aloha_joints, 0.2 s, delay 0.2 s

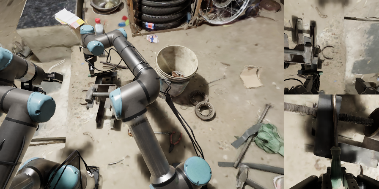R joints 116 -34 34 -84 -78 -73, 648 248 136, -20 14 -97, -97 -16 17, 23. L joints 71 -125 113 -102 -82 -16, 376 337 411, 44 1 -90, 0 100 1, 88. Camera -120 -47 1004, 56 -2 -83, -7 -100 -2
[1.244, -2.189, 1.964, -1.786, -1.424, -0.280, 1.00, 2.022, -0.586, 0.595, -1.461, -1.358, -1.270, 0.27]

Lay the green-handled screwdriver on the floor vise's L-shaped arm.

[1.244, -2.189, 1.964, -1.786, -1.424, -0.280, 1.00, 2.020, -0.586, 0.613, -1.478, -1.358, -1.272, 0.00]
